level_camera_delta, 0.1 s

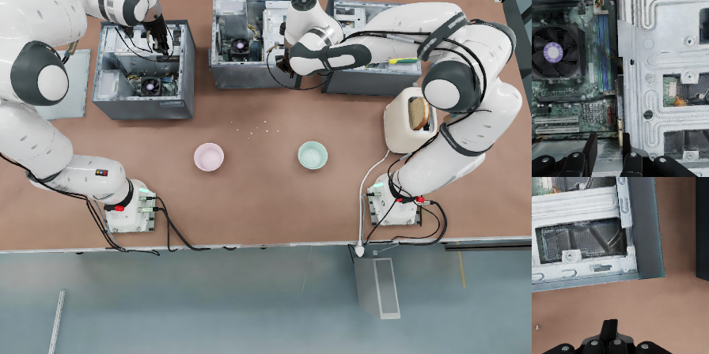R 112 980 681, 1 100 4, 100 -1 -7, 4. L -380 950 768, -2 100 -1, 3 1 100, 27. Camera 1144, 1 97 26, 100 -1 0

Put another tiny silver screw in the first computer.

R515473520497499502497 L519494478501501498499
